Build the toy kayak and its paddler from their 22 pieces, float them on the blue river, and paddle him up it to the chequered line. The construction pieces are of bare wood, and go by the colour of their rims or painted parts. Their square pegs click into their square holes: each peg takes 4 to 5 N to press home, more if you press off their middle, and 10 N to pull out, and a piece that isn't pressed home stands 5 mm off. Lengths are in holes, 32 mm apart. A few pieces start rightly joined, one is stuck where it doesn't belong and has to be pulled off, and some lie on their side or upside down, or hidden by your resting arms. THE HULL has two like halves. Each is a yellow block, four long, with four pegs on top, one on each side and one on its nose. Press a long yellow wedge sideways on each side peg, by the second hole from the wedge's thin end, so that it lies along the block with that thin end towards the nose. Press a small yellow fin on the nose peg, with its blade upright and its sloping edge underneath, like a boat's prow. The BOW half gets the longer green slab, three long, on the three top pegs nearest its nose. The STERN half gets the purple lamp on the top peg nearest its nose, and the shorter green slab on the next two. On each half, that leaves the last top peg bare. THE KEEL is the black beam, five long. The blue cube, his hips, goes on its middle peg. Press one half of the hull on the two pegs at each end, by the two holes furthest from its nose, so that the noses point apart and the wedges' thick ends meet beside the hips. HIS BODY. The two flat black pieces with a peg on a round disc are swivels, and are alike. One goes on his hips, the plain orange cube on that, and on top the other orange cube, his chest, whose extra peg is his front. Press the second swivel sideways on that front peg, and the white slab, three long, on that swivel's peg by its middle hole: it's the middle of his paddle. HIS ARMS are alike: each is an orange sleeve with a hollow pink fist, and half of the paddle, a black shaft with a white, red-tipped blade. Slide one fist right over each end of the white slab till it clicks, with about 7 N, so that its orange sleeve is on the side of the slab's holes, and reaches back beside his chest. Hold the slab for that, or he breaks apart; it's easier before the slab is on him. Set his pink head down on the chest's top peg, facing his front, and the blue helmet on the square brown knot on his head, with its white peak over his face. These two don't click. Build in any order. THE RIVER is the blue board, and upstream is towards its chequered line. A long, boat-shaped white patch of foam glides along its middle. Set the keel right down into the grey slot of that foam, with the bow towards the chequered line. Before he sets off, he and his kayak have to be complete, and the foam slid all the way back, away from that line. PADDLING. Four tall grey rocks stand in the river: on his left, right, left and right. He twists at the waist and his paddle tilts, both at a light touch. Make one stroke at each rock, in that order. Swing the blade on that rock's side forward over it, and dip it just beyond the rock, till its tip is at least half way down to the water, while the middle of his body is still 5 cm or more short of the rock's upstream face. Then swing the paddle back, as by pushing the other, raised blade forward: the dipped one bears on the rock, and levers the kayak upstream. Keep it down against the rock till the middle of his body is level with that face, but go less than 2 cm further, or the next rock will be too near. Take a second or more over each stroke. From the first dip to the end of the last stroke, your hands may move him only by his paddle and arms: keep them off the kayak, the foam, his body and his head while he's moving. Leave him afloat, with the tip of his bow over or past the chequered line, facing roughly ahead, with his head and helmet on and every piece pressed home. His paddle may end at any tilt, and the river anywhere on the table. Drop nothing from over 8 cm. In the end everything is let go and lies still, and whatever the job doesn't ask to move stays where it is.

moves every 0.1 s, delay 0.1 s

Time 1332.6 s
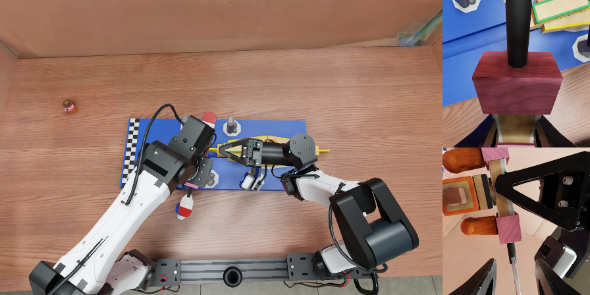C569 R500668313400499506499406466035 L483677305517592535595494470031

R506503497474506495500 L490495493515496483490
R506502498474507495500 L491498492514497483490
R506503499474507495500 L492499492513497483490
R505503499474507495500 L492499492513497483490
R504501499475507495500 L494499493514497483490
